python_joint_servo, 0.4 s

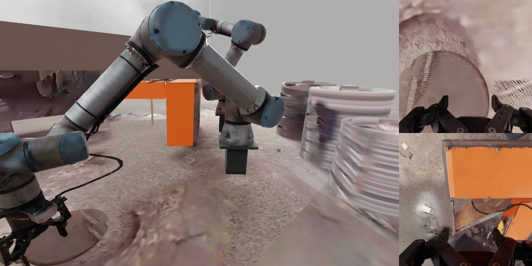R joints 44 -127 111 -94 -70 -42, 371 -384 562, 47 1 -88, 0 100 1, 88. L joints 121 -33 77 -130 -93 52, 553 792 5, -3 -8 -100, 34 94 -9, 88. Camera 128 1172 453, 5 -95 -30, -100 -5 0
right.servo_j([0.767, -2.209, 1.929, -1.634, -1.221, -0.733])
right.gripper.move(0.088)
left.servo_j([2.114, -0.582, 1.353, -2.263, -1.617, 0.907])
left.gripper.move(0.088)

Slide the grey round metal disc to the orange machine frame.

left.servo_j([2.099, -0.607, 1.408, -2.295, -1.619, 0.892])
